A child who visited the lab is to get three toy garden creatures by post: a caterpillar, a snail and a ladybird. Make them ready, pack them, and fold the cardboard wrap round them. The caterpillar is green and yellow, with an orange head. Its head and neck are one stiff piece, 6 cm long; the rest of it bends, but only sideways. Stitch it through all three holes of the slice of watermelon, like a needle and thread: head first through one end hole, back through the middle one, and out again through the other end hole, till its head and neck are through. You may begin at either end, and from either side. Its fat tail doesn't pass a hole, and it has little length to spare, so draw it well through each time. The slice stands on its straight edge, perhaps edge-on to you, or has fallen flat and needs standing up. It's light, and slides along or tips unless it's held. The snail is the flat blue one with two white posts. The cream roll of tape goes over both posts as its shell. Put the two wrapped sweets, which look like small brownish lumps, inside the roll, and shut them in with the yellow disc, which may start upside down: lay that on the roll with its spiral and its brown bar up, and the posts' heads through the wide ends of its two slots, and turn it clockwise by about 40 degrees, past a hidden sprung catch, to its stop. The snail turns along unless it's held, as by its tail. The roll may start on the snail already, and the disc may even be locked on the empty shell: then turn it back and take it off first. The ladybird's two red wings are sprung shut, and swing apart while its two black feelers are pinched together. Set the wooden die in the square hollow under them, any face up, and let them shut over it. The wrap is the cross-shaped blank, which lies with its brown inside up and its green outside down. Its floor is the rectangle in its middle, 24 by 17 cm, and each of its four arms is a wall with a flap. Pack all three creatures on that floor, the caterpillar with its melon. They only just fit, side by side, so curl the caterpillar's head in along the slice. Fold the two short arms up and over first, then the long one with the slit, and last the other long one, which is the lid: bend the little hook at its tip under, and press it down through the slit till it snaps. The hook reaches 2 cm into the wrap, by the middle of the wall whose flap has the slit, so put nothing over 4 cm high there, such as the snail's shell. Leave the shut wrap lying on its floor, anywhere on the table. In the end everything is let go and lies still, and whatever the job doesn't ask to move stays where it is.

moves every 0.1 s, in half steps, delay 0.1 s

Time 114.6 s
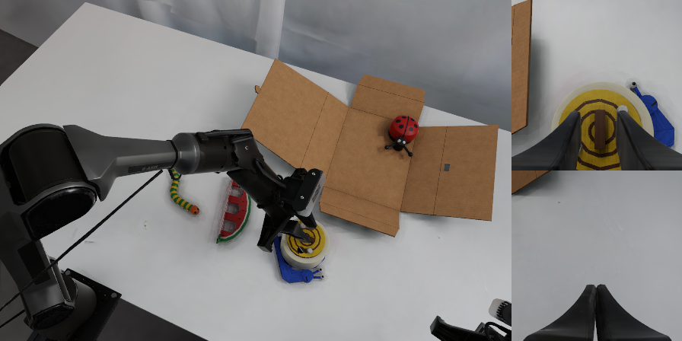C561 R582645266534577554584500446000 L523661309558576471454501411025

L506526493
L500516496
L500512496
L499512494
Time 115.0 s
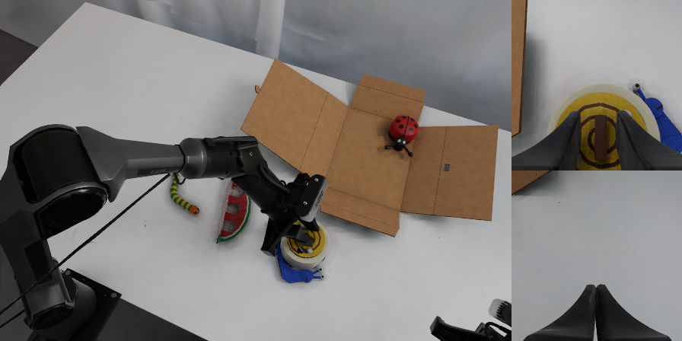C561 R582645266534577554584500446000 L525664308559576471455501411025

L498514495
L498514495
L498512496
L500512496
L500512496
L500512496
L500512496
L500512496
L500510496
L499504498
hold
